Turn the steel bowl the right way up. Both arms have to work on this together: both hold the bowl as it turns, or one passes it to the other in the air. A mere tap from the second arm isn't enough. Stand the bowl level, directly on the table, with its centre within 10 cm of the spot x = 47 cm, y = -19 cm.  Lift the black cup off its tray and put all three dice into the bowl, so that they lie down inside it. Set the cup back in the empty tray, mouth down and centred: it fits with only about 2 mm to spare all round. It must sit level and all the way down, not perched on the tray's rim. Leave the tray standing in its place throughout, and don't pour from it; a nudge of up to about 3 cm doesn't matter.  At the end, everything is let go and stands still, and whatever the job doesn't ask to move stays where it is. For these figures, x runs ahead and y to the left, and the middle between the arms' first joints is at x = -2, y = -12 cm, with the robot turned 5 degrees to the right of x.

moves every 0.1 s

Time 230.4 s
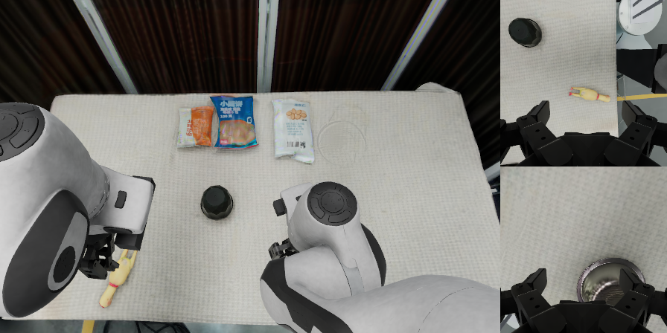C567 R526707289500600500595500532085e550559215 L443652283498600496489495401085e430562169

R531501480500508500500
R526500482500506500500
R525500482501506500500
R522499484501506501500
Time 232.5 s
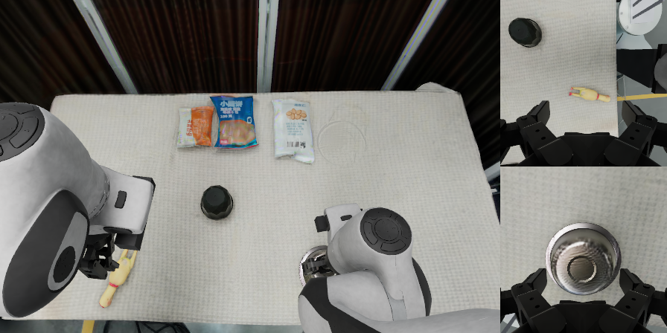C567 R543708279500600500599500517085e555557208 L443652283498600496489495401085e430562169

R500499498
hold
hold
hold
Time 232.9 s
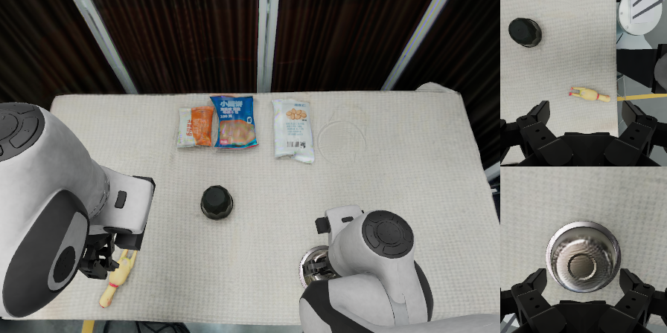C567 R542708278500600500598500518085e556557207 L443652283498600496489495401085e430562169

hold
hold
hold
hold
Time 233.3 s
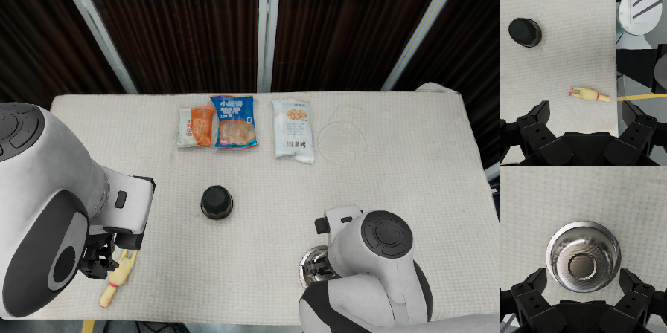C567 R542708279500600500598500518085e556557207 L443652283498600496489496401085e430562169

hold
R500503501
R499505501
R499508501
R498512501
R498516501
R498516500
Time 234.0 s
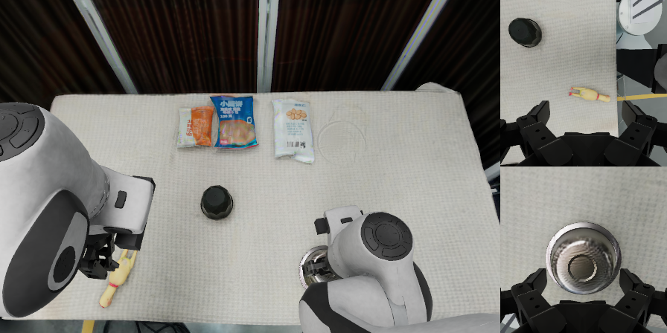C567 R542708279500600501598500519085e555557208 L443652283498600496489496401085e430562169

R498517500
R498517500
R498516500
R498515500
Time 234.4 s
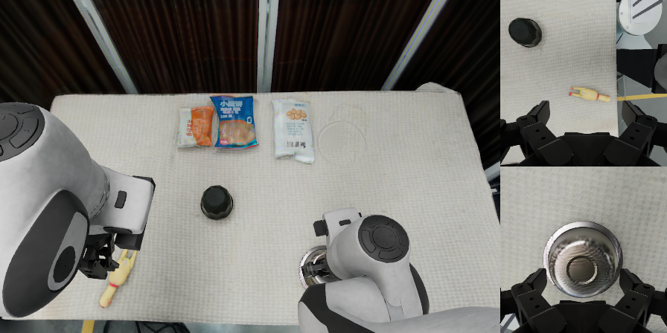C567 R543711278500600501598500519085e554558211 L443652283498600496489496401085e430562169

R498515500
R498514500
R497514500
R497512500
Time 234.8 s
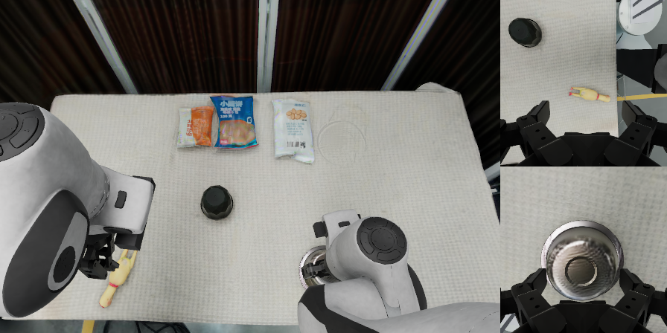C567 R543713278500600501598499519085e554558213 L443652283498600496489496401085e430562169

R497511500
R497510500
R497509501
R497508501
R496508501
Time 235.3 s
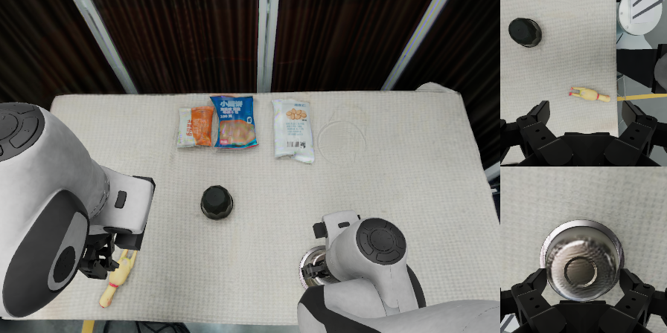C567 R543714278500600501598499518085e554559214 L443652283498600496489496401085e430562169

R496508501
R497506502
R498504503
R499501504
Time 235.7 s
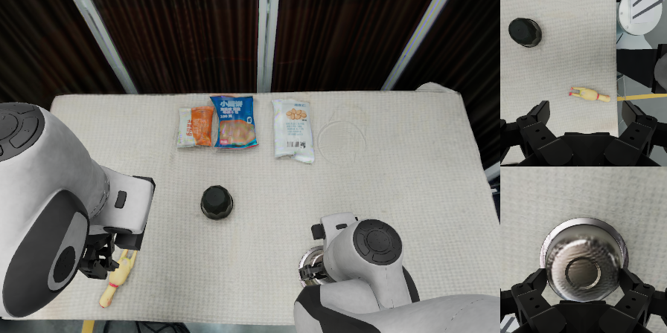C567 R542716277500600500598500518085e553560216 L443652283498600496489496401085e430562169

R500499504
R500499502
hold
hold
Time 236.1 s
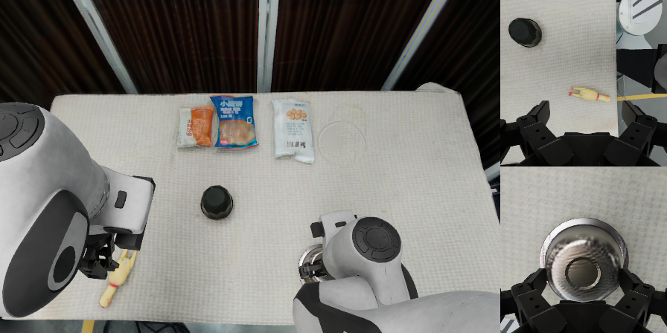C567 R542716278500600500598500518085e552560216 L443652283498600496489496401085e430562169

hold
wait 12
R501499499500500500487
R501499499500500500487
R501499499500500500487
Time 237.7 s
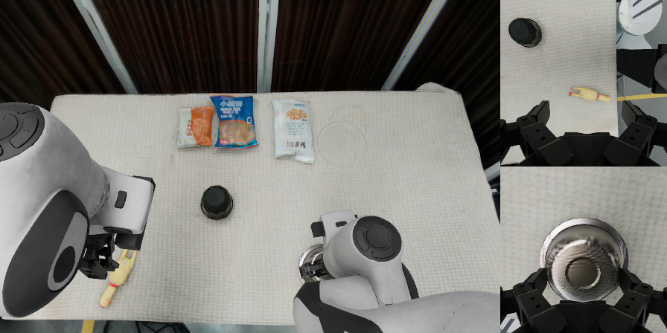C567 R542715278500600500598500518083e553560216 L443652283498600496489496401085e430562169

R500500500500500500489
R500500500500500500489
R500500500500500500489
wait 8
R500496500 L502501501500500499500
R500492500 L504501503500500498500
R500481500500500502490 L510503506499500494500
R499470502500500504490 L516506510498501490500
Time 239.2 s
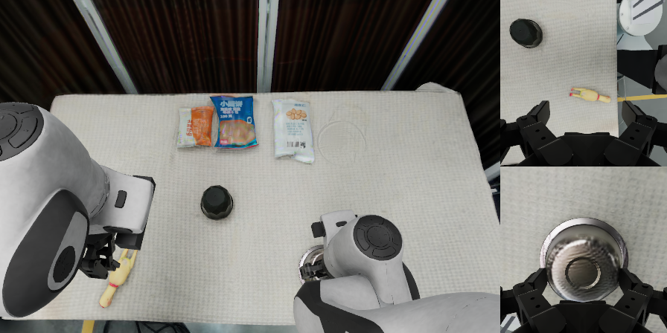C567 R542714278500600498598501518083e553559215 L443652283500600496490496401085e430562169

R498463506499500510490 L526509516497501484460
R497459509499500516490 L532512521496502481460
R496460511498499521490 L538515526495502477460
R498462513498500523490 L541516530494502476463
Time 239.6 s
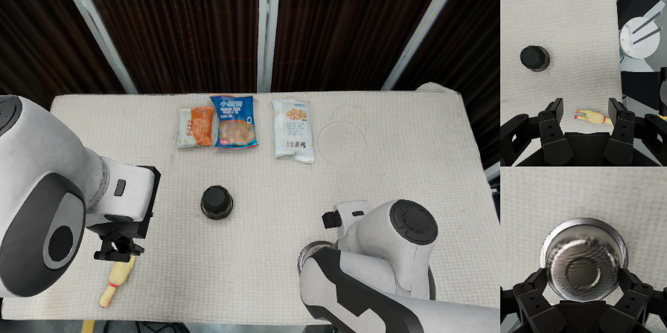C567 R541705279483598495597517518083e556557206 L452654287519598494488496401048e428560175

R499466515497500524490 L542517532494502475478
R500468516496500524490 L542517533494503475490
R499471517496500524490 L542517533495503475500
R499473518496500524490 L542517534495502475500
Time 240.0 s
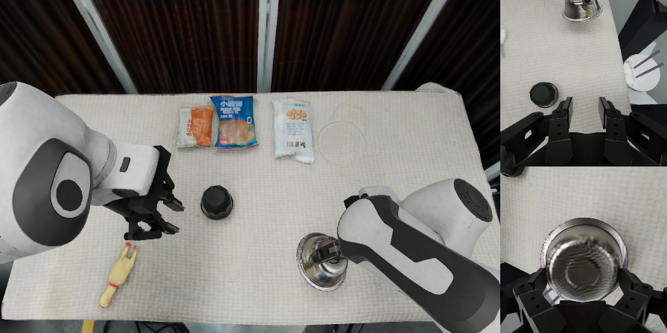C567 R540695282458590491589543517083e560556204 L465658294544589489485495401032e427556190

R499476520496501524490 L541517534495502475500
R500480521495501524490 L541517534495502476500
R502486524494500523490 L540517534495503476500
R503491526493500523490 L541517533495503476500
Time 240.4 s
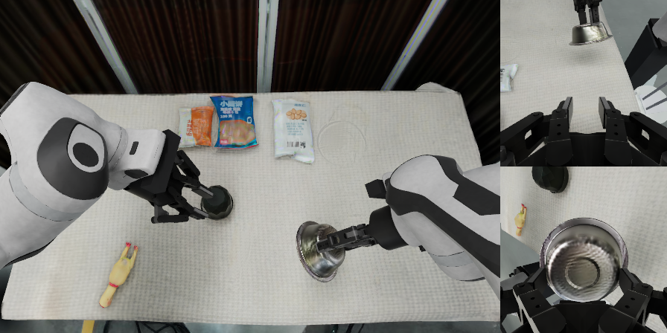C567 R538685286435575489574566516083e562557207 L477662301565575485483496402032e430555206

R503495529493500523490 L541517533495503475500
R503497530493500523490 L541517533495503475500
R503499530492499522490 L540518534495503475500
R503500531492499522490 L540518534496503476500
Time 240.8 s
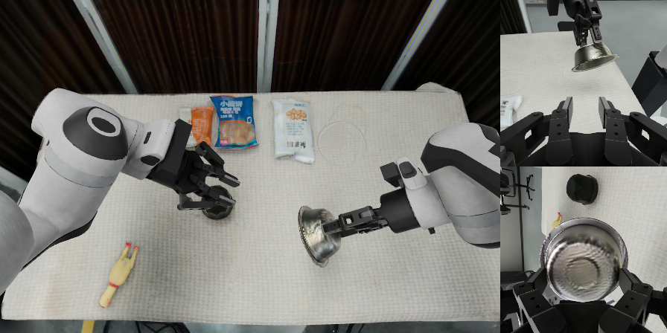C567 R536680293418555485554583512083e563561220 L489665308582555481480496402032e436558224

R503501531492499522490 L539518535496503476500
R503501532492499523490 L539518535496503475500
R503502531492499523490 L539518534496503475500
R503503530493498522490 L536518533497502476500
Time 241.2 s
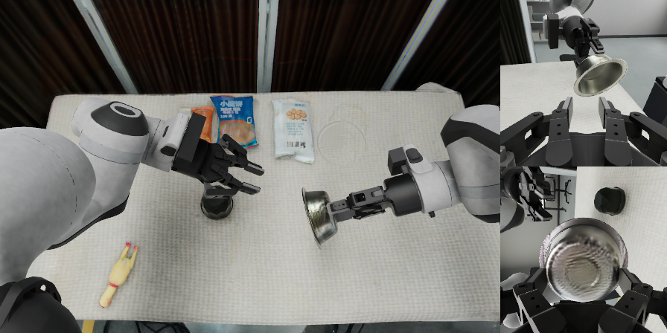C567 R536675301407531483530595508083e565569234 L501668316592532477477497403032e443566242

R503506523494498515490 L527516527498502481500
R502507520494498513490 L522514524498501484500
R500506517494498511490 L519509521498501485500
R500504515495498511490 L517505520499501486500
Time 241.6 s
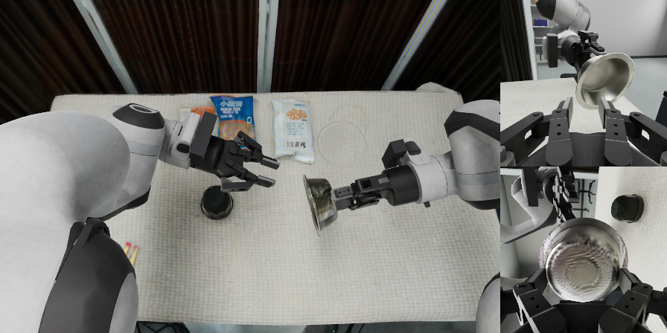C567 R536674306403515481515599505083e569577244 L509672321595517475476497403032e446574254

R501505513495498508490 L514504517499501488500
R502507511495499507490 L512505515499500490500
R502508509496499505490 L510505513499500491500
R501508508496499505490 L509505512500500491500
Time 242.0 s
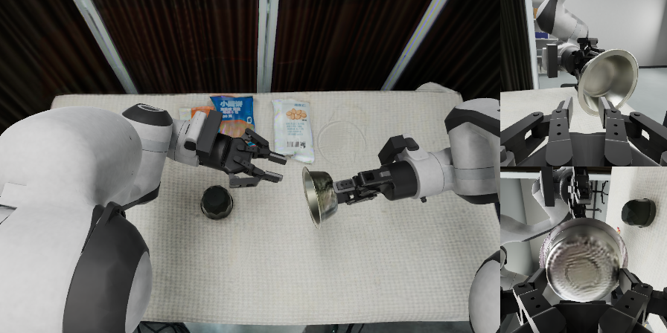C567 R536673309402507481506600504083e571581248 L513673323596509475475498403032e447579259

R501507507496499504490 L508505511500500491500
R501508506496499503490 L507504511500500492500
R501508506495498503490 L506504511500500493500
R501509506495498503490 L506504511500500493500
